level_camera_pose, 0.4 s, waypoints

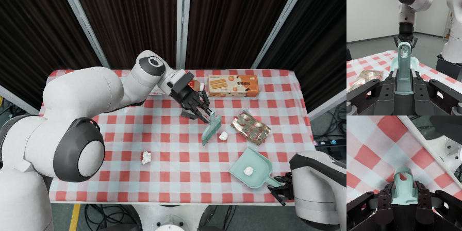R 371 837 76, -25 94 24, -69 1 -73, 34. L 121 739 305, 73 22 -65, -66 -1 -75, 20. Camera 897, -1 92 39, 100 1 0
R593709269475594524431501427034 L530685326573522435434499425020

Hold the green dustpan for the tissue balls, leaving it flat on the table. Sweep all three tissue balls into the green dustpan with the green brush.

R592711269474594524431500427000 L531688327571522433432500427000
